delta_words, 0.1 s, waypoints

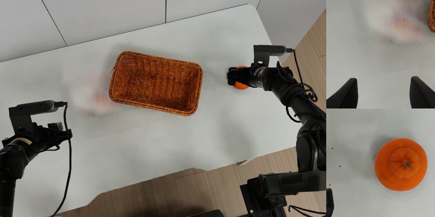R 270 877 418, -7 88 47, 100 7 0, 99. L -295 747 204, 5 82 57, 99 -13 10, 46. Camera 1013, 0 95 33, 100 0 0

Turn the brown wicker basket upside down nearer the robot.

R left 12 up 12 near 4 tipnear 2 cw 1 tipleft 2 open 1 L right 10 away 40 tipnear 1 cw 2 tipright 1 close 1
